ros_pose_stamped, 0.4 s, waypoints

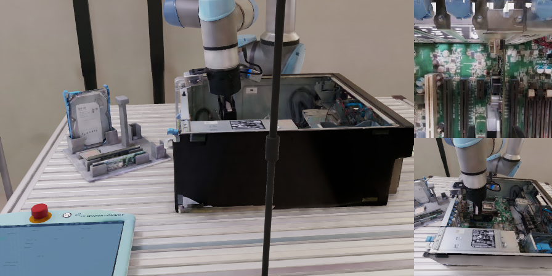R 439 -99 82, 2 11 -99, -100 5 -1, 38. Camera 1336 -261 463, -92 11 -39, 12 99 -1
pose: {position: {x: 0.4386, y: -0.0985, z: 0.0816}, orientation: {x: -0.687, y: 0.725, z: 0.032, w: 0.043}}
gripper: {position: 0.0378}

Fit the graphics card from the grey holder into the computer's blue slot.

pose: {position: {x: 0.4447, y: -0.1027, z: 0.1691}, orientation: {x: -0.687, y: 0.725, z: 0.030, w: 0.044}}
gripper: {position: 0.0375}
